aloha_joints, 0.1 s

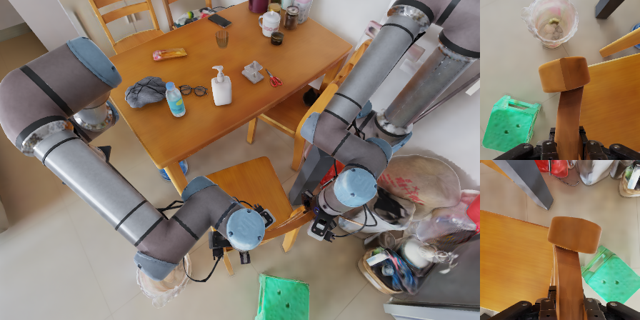R joints 222 -92 129 -125 -95 16, -339 -306 88, 9 5 -100, -89 -45 -10, 25. L joints -46 -53 76 -108 -86 -45, -394 -71 85, 10 0 -99, 99 0 10, 25. Camera -532 -44 855, 49 -6 -87, -12 -99 0
[-0.801, -0.928, 1.318, -1.882, -1.500, -0.791, 0.28, 3.870, -1.610, 2.258, -2.189, -1.664, 0.273, 0.28]

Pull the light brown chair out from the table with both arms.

[-0.823, -0.884, 1.241, -1.849, -1.502, -0.812, 0.00, 3.929, -1.554, 2.199, -2.180, -1.662, 0.338, 0.00]
